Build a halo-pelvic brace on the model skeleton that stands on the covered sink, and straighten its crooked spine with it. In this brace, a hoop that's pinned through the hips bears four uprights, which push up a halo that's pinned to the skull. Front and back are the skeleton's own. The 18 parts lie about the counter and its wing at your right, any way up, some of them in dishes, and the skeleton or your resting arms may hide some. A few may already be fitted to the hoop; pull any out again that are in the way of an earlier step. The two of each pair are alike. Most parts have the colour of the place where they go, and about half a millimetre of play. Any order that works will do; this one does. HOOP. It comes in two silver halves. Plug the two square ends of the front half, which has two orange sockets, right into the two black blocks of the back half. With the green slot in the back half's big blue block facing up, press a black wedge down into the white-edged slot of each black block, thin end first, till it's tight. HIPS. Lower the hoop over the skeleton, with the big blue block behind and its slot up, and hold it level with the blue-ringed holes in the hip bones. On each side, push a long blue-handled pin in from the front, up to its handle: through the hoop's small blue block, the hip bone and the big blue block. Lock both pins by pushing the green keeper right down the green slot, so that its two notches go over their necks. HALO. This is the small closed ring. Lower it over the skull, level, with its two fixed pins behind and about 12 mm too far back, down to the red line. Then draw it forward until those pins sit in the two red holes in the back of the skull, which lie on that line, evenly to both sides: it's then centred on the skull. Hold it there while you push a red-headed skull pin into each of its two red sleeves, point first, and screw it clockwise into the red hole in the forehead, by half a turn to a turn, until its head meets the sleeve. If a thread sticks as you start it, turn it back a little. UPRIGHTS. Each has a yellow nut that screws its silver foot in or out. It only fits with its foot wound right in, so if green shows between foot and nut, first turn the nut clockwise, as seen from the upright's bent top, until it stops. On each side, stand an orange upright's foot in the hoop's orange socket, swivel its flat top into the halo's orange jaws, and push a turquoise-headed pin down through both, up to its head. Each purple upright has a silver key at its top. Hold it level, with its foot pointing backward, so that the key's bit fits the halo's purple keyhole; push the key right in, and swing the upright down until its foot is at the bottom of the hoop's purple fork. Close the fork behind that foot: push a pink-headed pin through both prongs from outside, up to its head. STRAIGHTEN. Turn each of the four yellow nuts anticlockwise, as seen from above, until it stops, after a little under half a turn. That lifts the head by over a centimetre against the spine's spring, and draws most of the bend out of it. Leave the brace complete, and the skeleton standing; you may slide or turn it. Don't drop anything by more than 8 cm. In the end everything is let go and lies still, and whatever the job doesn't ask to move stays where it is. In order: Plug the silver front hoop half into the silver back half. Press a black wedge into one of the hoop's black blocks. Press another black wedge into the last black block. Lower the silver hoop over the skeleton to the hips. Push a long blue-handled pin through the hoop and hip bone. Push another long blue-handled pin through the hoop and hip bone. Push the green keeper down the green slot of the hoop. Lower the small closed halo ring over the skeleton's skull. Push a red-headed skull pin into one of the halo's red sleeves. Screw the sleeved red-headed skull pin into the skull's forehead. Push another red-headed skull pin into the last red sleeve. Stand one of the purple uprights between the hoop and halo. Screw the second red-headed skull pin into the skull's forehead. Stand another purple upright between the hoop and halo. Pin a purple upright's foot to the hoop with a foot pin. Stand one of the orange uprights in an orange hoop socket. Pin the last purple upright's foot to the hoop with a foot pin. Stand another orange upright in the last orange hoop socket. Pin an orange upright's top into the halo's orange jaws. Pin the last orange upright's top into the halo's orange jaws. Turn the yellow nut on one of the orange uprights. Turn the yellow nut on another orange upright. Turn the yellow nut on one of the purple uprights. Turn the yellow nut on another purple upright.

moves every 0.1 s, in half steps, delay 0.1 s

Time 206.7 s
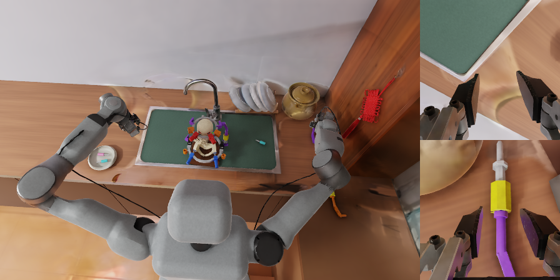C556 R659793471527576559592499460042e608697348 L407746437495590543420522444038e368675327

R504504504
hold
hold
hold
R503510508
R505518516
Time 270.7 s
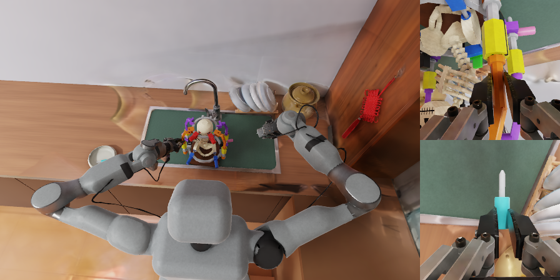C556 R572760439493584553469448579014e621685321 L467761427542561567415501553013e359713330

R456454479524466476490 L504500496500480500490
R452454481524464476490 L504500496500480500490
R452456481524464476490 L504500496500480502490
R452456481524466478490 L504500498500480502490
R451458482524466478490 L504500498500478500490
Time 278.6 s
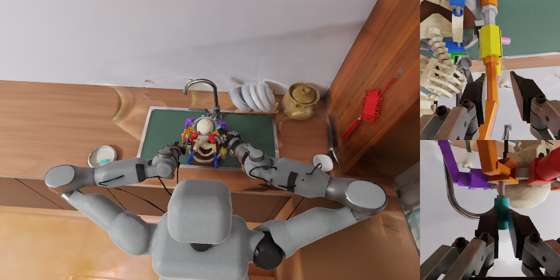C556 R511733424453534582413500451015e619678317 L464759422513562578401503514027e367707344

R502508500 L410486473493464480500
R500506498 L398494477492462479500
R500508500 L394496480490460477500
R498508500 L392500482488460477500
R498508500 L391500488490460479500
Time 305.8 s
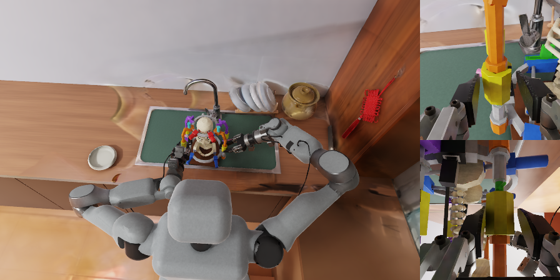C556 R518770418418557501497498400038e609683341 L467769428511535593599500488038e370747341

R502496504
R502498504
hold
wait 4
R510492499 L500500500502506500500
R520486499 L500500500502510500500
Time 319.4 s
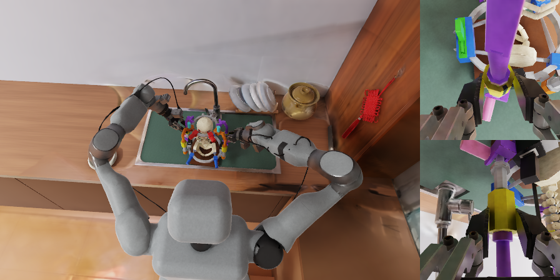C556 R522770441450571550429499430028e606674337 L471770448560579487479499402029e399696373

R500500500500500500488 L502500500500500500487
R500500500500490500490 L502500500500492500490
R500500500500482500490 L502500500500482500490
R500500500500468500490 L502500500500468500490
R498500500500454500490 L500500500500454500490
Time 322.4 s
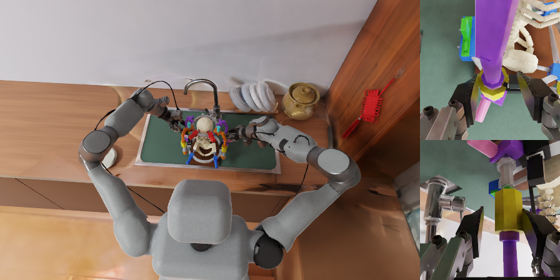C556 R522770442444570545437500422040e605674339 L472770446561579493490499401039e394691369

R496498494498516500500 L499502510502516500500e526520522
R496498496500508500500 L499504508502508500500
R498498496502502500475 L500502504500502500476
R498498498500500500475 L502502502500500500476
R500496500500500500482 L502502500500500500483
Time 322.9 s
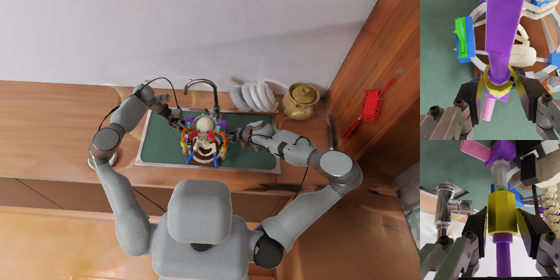C556 R522770440449571550429499429030e606674337 L471770447560579487479500402031e399694373

R500496502502500500488 L502502500500500500487
R500496502502500500488 L502502500500500500487
R500498500500500500488 L502502500500500500487
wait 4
R498498500500492500490 L502502500500492500490
R498498500500482500490 L502502500500484500490
R498498502502466500490 L500500500500468500490
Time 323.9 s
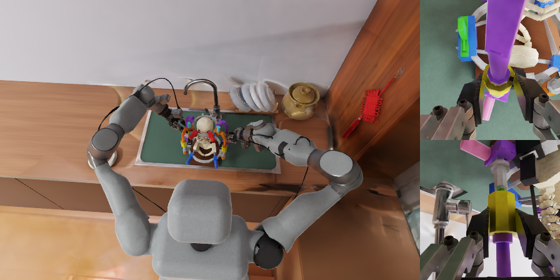C556 R522770440448571547432499426027e605674338 L472770448560579490484500401029e397694371

R498498502502454502490 L500500500500454500490
R498498502500448502490 L500500498500446500490
R498498502500444500490 L500500498502444502490
R498498504500448500490 L500500498502448502490
R498498504500452502490 L500500498502452502490e455512459
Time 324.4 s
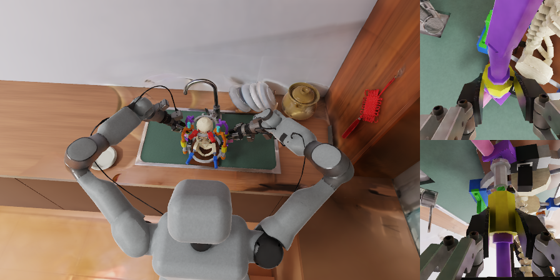C556 R522770439432571520471500404027e601677345 L472770449559579516529499404029e383691360

R498498504500462502490 L500500496500464502490e470510472
R498498506500472500490 L502500496500474500490
R498498504502484500490 L500500498500484500490
R498500504502490502490 L500500496500492500490e504476494
R498500502500496502514 L500500498500498500514e508474497
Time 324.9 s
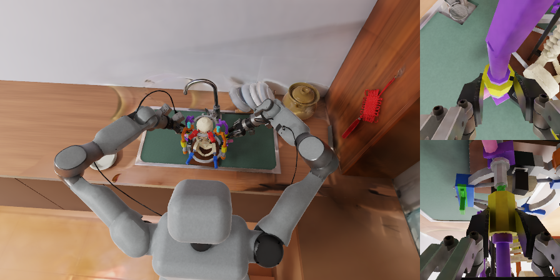C556 R522770439429571501498500400027e594681354 L471770449552579532553499415029e377692354

R498500504500500500513 L500500498500500502512
R498500502500500500511 L500500498500500500509
L500494500
L498496502
hold
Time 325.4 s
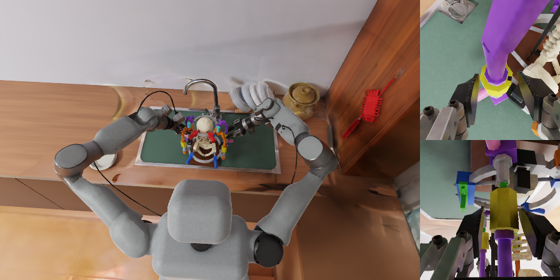C556 R521769440429570501499500400040e594682355 L472770448552579532554499416039e378689354

hold
R500502498500508500500 L500498500500508500500
R500500500500516500500 L500500500500518500500
R502498498498532500500 L498500504500532500500
R500498498500544500500 L496502504500542500500e536488531
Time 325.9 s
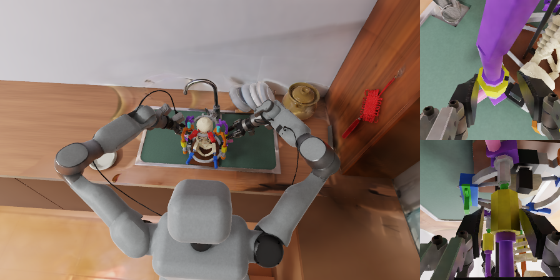C556 R521770440429570508489500401040e596680352 L472769447555579526544499410039e380689355

R497500492500550500500 L494506506500548500500e545498545
R495498490498554500500 L492508507500554502500
R495498490498552500500 L493508509500552502500
R495498490500550500500 L495506508500548502500
R495498490500538500500 L495504508500536500500
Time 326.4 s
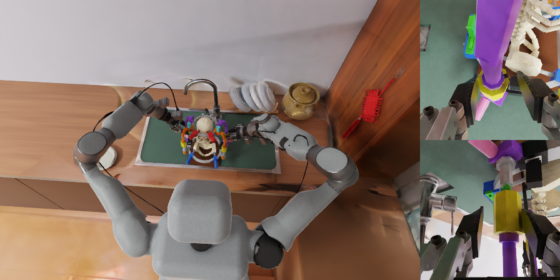C556 R522770442441571540443499418041e605675340 L472769446561579498498499400039e391689366

R493498488500526500500e501484486 L497504510500526500500e541530535
R498498494500514500500e496486494 L497506508500516500500
R498500494500506500500 L502504506500508498500
R502500500500504500474 L500504502500504500476
R500498500500502500474 L502502500500502500476
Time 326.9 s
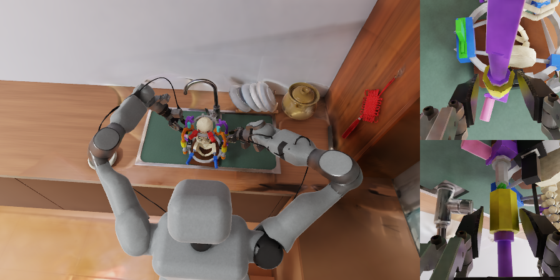C556 R522770441449571549430499429037e606673337 L471770448560579487479499402036e400694373

R500498502502502500482 L502502500500500500483
R502498500502500500489 L502502500500500500487
R500498500500500500489 L502502500500500500487
R500498502500500500489 L502502500500500500487
R500500500500492500490 L502502500500492500490
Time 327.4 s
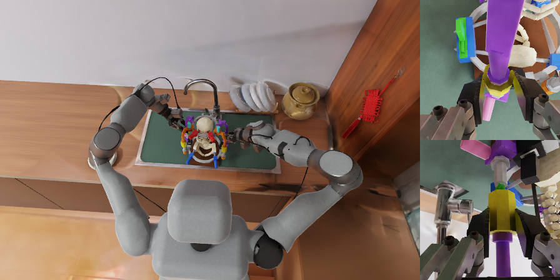C556 R522770440449571550429499429027e605673337 L471770448560579487479500402029e399694373

R500500500500484500490 L502502500500482500490
R500500502500468500490 L502502498500466500490
R498500502500454500490 L500502500500454500490
R500500502500446502490 L500502498500448502490
R500500502500444502490 L500502498500444502490
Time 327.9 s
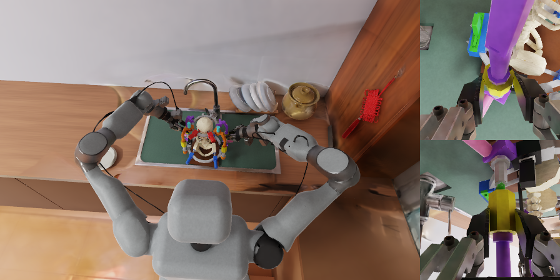C556 R522770440438571533452500412027e604675341 L472770448562579504508499400029e389691365

R500500504500448500490 L500502496502448502490
R500500504500452500490 L502504496502452502490
R500500504500462500490 L502504496500462502490
R500500506500472500490 L502502496500474502490
R500500506502484500490 L500502496500484500490
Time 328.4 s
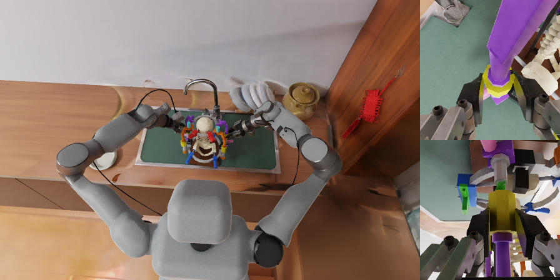C556 R521770439429571504493499400027e596680352 L472770449554579529549499413029e378690355

R500500504502492502490 L500502496500492500490
R500500500500496502514 L500502496500496500514e506478498
R500500500500498500514 L500502496498500500512e508478499
R500500500500500500511 L498502496498502502510
L496498502
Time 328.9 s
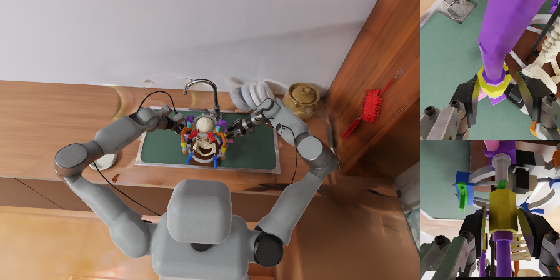C556 R521770439429570501498500400038e594682355 L472770448552579532553499415038e378688354

hold
hold
hold
hold
hold
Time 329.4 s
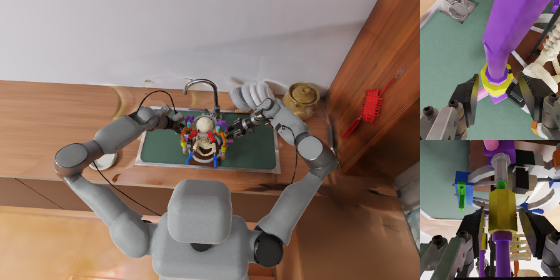C556 R521770439429570501499500400039e594682355 L471770448552580532553499415040e378688353

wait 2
R512496499 L491496493
R524494500 L481490487
R550482500 L454486481
R570472501 L436482479e470482452
R579464504 L425488488e475484454
R573460505 L422494498
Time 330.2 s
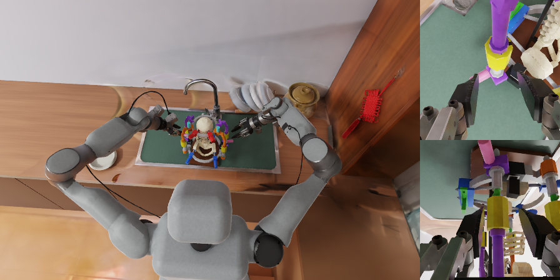C556 R532766438429570500499499400039e597682352 L462767445552579531553499415040e374687347

R554466504 L434500503
R540474505 L452500506
R524486500 L474500504
R516490501 L482500503e504482494
R508494499 L492500501e506482496
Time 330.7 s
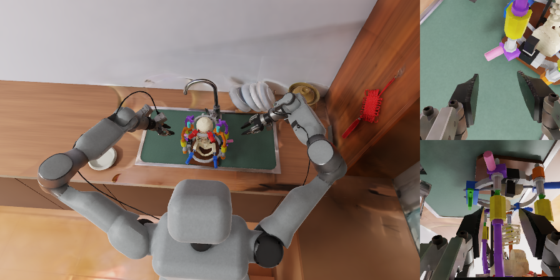C556 R542760439429570501498499400039e600681349 L450767445552579532553499415040e370687342

R504496502 L494500500
hold
hold
hold
hold
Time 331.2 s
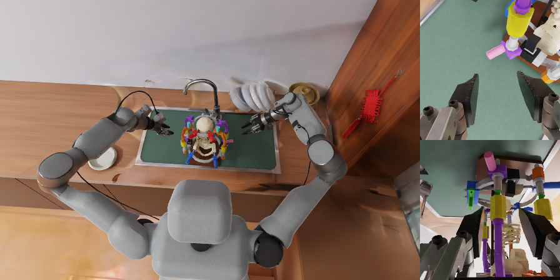C556 R543759439429570501498500400039e600681349 L449766445552579532553499415040e371685342

hold
hold
hold
hold
hold
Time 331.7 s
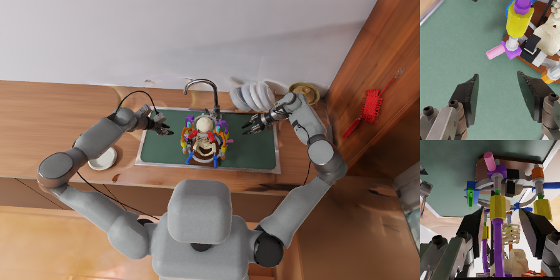C556 R543760439429570501498500400039e600681349 L450766445552579532553499415040e371685342

hold
hold
hold
hold
hold
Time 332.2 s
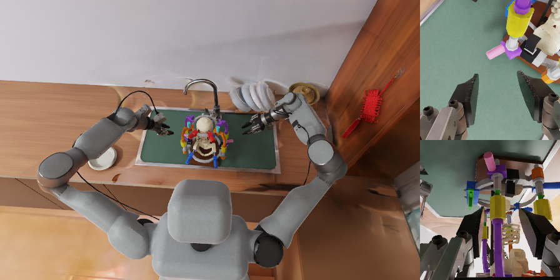C556 R543759439429570501499500400039e600681349 L450766445552579532553499415040e371685342

done
